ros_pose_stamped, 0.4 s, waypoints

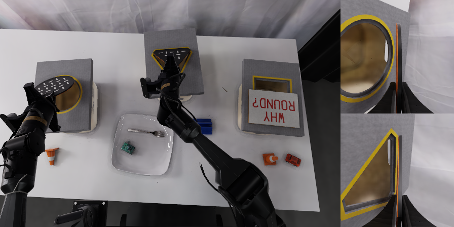R 511 15 217, 89 -1 -46, 46 5 89, 5. L 373 391 248, 80 21 -57, 55 14 82, 5. Camera 148 3 859, 29 2 -96, 4 -100 -1
right_pose: {position: {x: 0.5109, y: 0.0152, z: 0.2169}, orientation: {x: 0.591, y: 0.618, z: 0.353, w: 0.380}}
right_gripper: {position: 0.0049}
left_pose: {position: {x: 0.3729, y: 0.3911, z: 0.2484}, orientation: {x: 0.544, y: 0.698, z: 0.369, w: 0.284}}
left_gripper: {position: 0.0048}

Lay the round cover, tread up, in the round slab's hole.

right_gripper: {position: 0.0000}
left_pose: {position: {x: 0.3758, y: 0.3958, z: 0.2387}, orientation: {x: 0.540, y: 0.700, z: 0.372, w: 0.284}}
left_gripper: {position: 0.0000}
